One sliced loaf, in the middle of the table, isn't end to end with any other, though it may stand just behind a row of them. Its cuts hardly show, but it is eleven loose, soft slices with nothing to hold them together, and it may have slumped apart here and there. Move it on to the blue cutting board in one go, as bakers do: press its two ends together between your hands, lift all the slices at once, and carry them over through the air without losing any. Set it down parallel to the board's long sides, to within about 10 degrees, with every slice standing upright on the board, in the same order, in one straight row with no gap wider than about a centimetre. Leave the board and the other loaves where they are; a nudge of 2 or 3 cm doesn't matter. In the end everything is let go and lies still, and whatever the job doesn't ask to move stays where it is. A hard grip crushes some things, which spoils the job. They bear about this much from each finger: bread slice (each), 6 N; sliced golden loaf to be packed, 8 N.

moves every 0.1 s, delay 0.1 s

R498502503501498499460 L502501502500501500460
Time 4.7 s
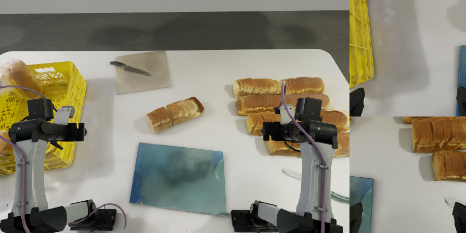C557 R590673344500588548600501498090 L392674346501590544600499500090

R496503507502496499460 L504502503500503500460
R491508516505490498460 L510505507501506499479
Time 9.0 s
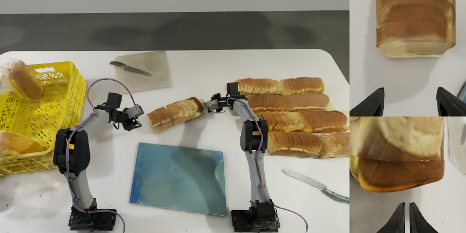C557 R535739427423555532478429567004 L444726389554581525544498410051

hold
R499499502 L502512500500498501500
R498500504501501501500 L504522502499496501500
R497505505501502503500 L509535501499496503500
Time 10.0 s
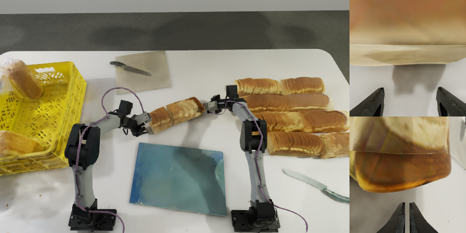C557 R534743428422552535483429568004 L452744389551583521544495411051

R483511495498497501500 L524499519504497499500
R482505496499497501500 L521498516503497498500
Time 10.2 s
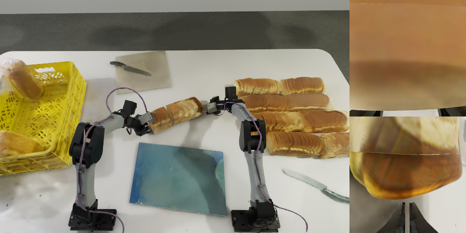C557 R533746428421552533483430569004 L456745391551583522544496410051

R482503496500497501500 L518500513502497499500
R486503497 L513500510502497499500
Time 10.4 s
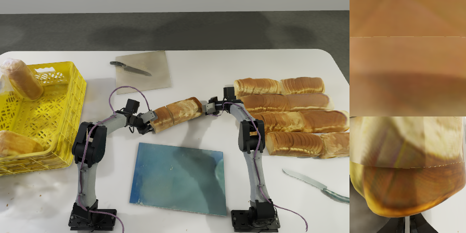C557 R531746427421552532482430569004 L459745393552582523545497411051

R488503497500497501500 L512499509502497499500
R489503497 L512498508502498499500
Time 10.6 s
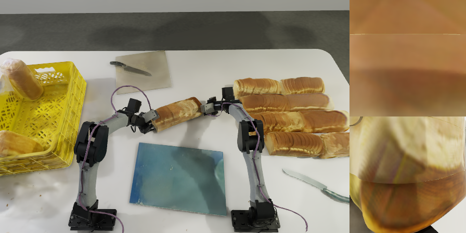C557 R529746427420552531481430569004 L461745395552582523545497411051

R489503497 L513497509502498499500
R490503497 L511497507
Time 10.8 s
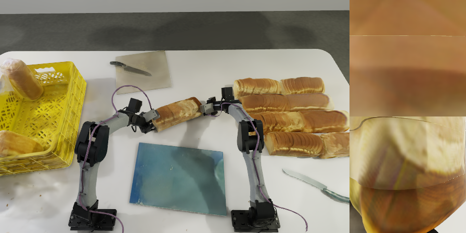C557 R528746426420552531481430569004 L462745395552582524546497411051

R489501497500497500500 L510496505502499499500
R488498497500497500500 L511495505503500498500
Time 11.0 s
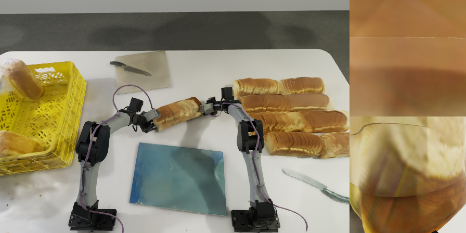C557 R528746426420551531481430568004 L463745396552582524546497411051

R487496497501496500500 L513494505503501498500
R486493498501496500500 L515493505503502497500
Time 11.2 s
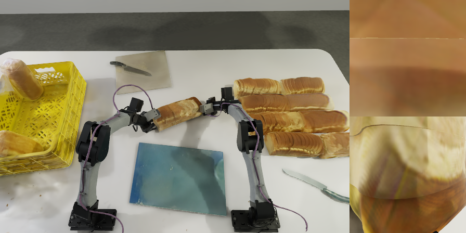C557 R528746426420551531481430569004 L463745396552582524546497411051

R487493498501496500500 L514493505503502497500
R487494498501496500500 L513494504503502497500
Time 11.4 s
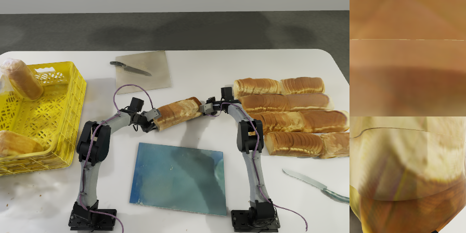C557 R528746426420552531481430569004 L463745396552582524546497411051

R487497497501496500500 L512494503503501497500
R487498497501496500500 L511493503503501497500
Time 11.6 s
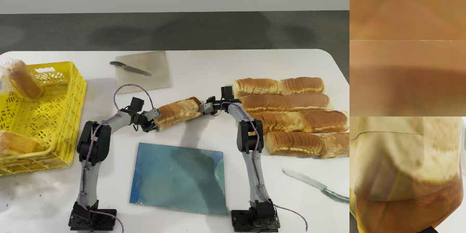C557 R528745427420552531481430568004 L464745397552582524546497411051

R487499497501497500500 L511493503503501497500
R488499497501497500500 L511493503503501497500
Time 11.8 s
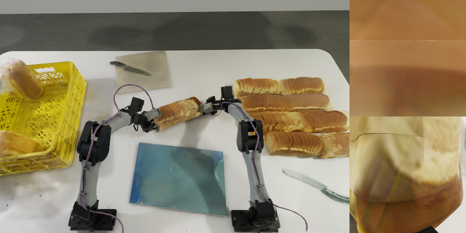C557 R528745427420552531481430568004 L464745397552582524546497411051

R489499497501497500500 L511494503503501497500
R490499498 L510494503503501498500
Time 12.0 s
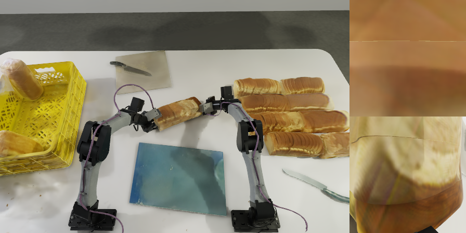C557 R527745426420552530480429568004 L464745396552582524546497411051

R491499498 L508494504503501498500
R492499497 L506494504503501498500
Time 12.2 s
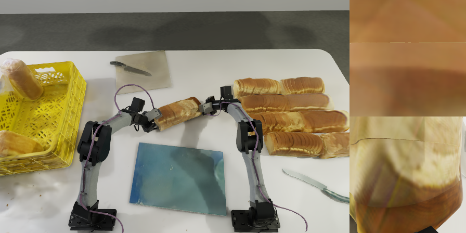C557 R527745427420552530479429567004 L465745396552582524545497411051

R493499497 L505494504503501498500
R494499497 L504494504503501498500
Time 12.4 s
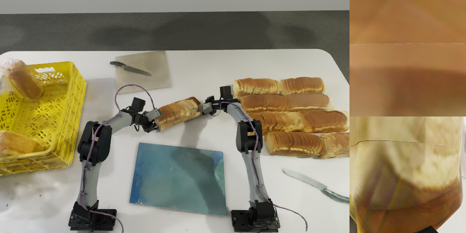C557 R526745427420552530479429567004 L465745396552582524545497411051

R495499497 L504494504503501498500
R495499497 L503495504502501498500
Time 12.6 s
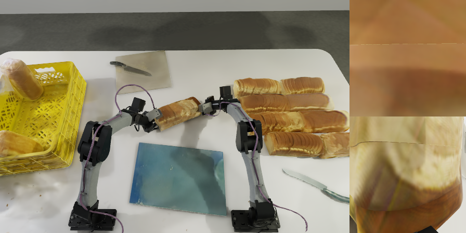C557 R526745427420552530479429567004 L465745396552582524545497411051

R496499498 L503495504
R497499498 L503495503
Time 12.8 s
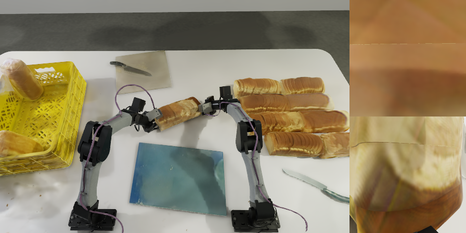C557 R526745426420552530479429567004 L466745397553582524545497411051

R497499498 L503495503
R497500498 L502495503
R497500498 L502495503
R497500498 L502495502
R498499498 L502496502
R498500498 L502497501
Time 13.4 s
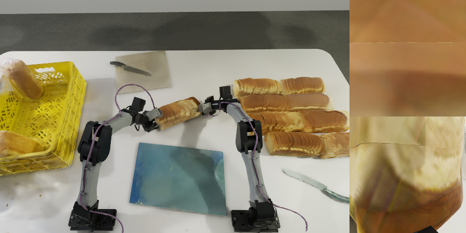C557 R526745426420552530479429567004 L466745397553581525545498411051

R498500498 L502497501
R498500498 L501498500
R498500498 L501498500
R498500498
R498499499
R498499499
R498497498 L500497500
R499495499 L500495500
R500491498 L500491498
R501487497 L501487497
R502486496 L501486496
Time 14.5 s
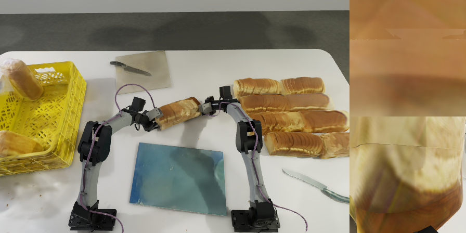C557 R526745426420552530479429567004 L466744397554581525545497411051

R502484496 L501485496
R502484496 L501485496
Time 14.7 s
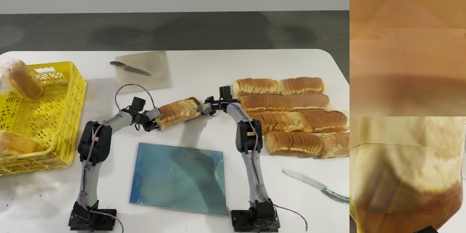C557 R526745426420552530479429567004 L466744397554581525545497411051

R502484497 L501485496
R502484498 L501485496
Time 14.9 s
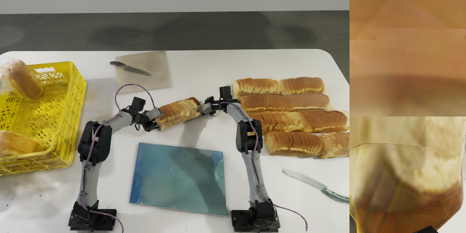C557 R526745426420552530479429567004 L466744397554581525545497411051

R502484498 L501485496
R502484498 L501485496
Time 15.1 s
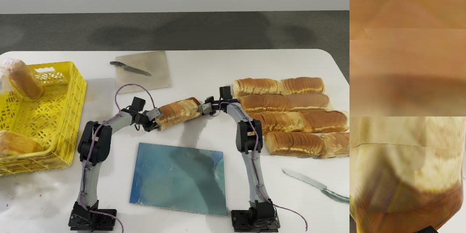C557 R526745426420552529479429567004 L466744397554581524545497411051

R502485499 L501487497
R502486501 L502492498
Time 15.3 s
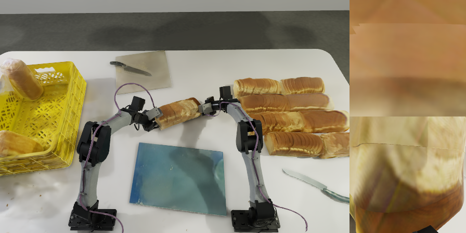C557 R526745425420553528478431569004 L466742397554581525545497411051

R501486503503500501500 L502499498
R501487504504500501500 L501505498
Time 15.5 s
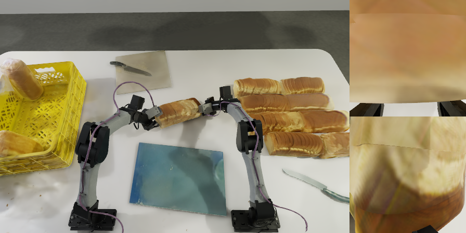C557 R526744424420554528478432570004 L466739397554580525545498411051

R501488504504500501500 L501506498
R501491505503500501500 L500506499
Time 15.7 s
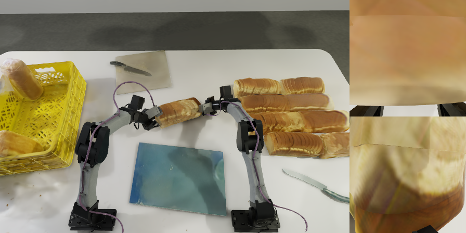C557 R526743424420553528478431569004 L466739397554580525545498411051

R500494504 L500506499
R499497503 L499506499
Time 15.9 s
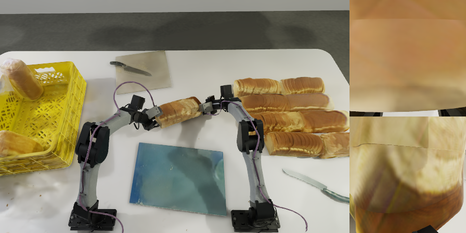C557 R526742424420553529479431569004 L467739397554580525544498410051

R499498503 L499505499
R499498503 L499505499
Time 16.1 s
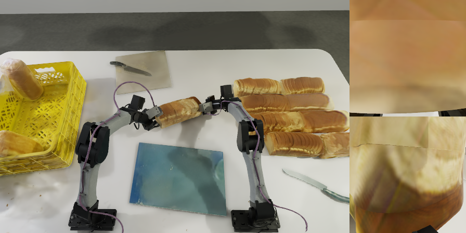C557 R526742425420553529479430568004 L467739397554580525544498410051

R499498502 L499505499
R500499502 L499505499
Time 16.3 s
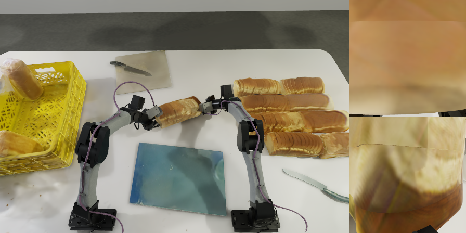C557 R526741425420552529479430568004 L467739397554580525545498410051

L499505499
R500502500 L499505499
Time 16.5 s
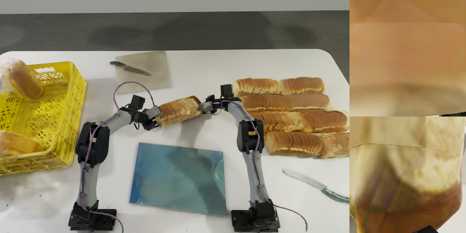C557 R526740425420552529479429567004 L467739397554580525545498411051

R500505499 L499505499
R500506499 L499505499
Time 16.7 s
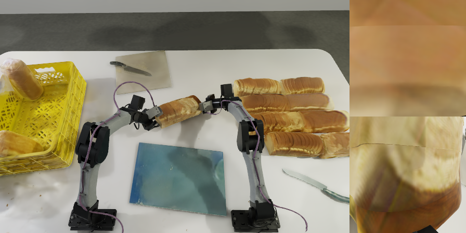C557 R526739426419551530479428567004 L467739397554580525545498411051

R500506499 L499505499
R501495503503502500500 L498500494499502501500
R501483507507504500500 L498494489499504501500
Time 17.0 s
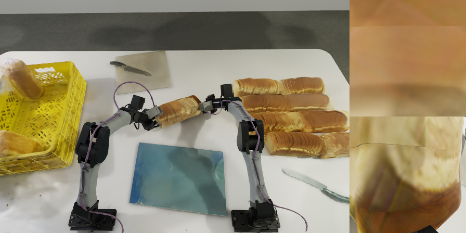C557 R526739426419551530479428566004 L467739396554580525545498411051

R501477497507507500500 L496490481498506501500
R501469488507510500500 L494486473498509500500
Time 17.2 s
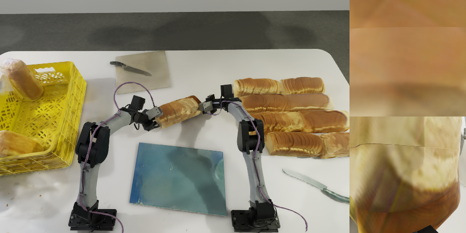C557 R526740425419550531480428566004 L467740395554581524544497410051

R500463475508513499500 L490480463498512499500
R498461470511515499500 L489473459499514498500
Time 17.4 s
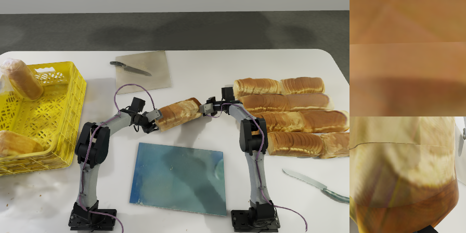C557 R526737420419549532483428568004 L466742391553582520541495409051

R501470464510518498500 L489473456500516497500
R505480462509521498500 L489476454500517495500
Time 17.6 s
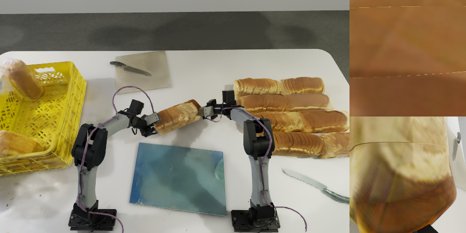C557 R525731411420548536486427567004 L464741385554583516537494407051

R508488461507523498500 L488480451499517495500
R509491460506524498500 L488482449498518494500
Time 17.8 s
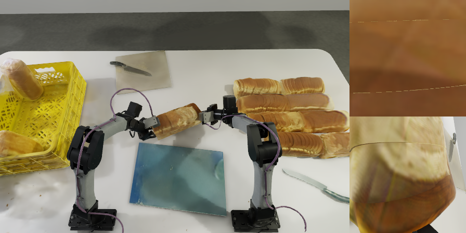C557 R524729401422547541491426567004 L463740378555583512530493405051

R510488462507525499500 L488482449497517494500
R512484464508527500500 L489481449497517493500
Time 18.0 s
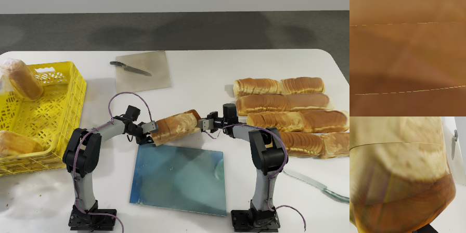C557 R524729390425548545495427568004 L461740370555583507524492403051

R513481465509528501500 L490481448496517493500
R513480466509529502500 L490482446495517493500
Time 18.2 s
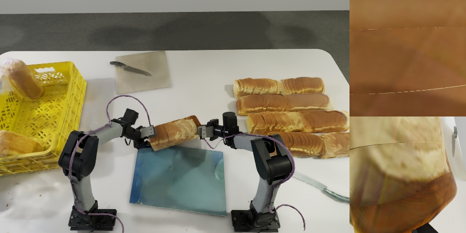C557 R523728380428548550500427569004 L460739364556583502517491402051

R514479467509530503500 L490483444494517493500
R515477468509531505500 L491484441493517492500
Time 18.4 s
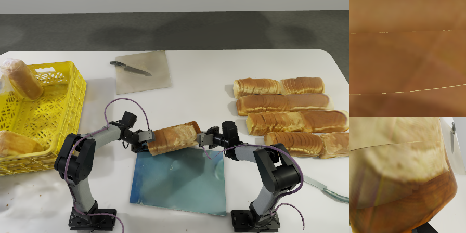C557 R523727370432548556505427569004 L458738358556583498511491401051

R514475468509532507500 L493485441493517492500
R513472469510533510500 L494486440492517492500
